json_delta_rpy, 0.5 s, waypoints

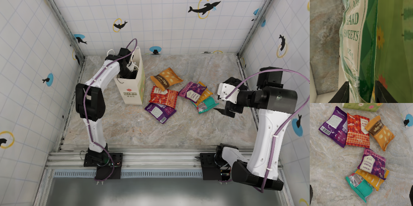R 182 -237 349, 49 53 -69, 87 -26 42, 96. L 418 149 129, 17 -28 -94, -11 -96 26, 26. Camera -174 0 943, 49 3 -87, 1 -100 -3

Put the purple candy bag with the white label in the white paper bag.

{"right": {"position": {"x": 0.1, "y": 0.2, "z": 0.1}, "rotation": {"roll": 0.1, "pitch": -0.1, "yaw": 0.0}}, "left": {"position": {"x": -12.0, "y": 17.0, "z": 156.4}, "rotation": {"roll": -9.3, "pitch": -14.2, "yaw": 16.0}}}
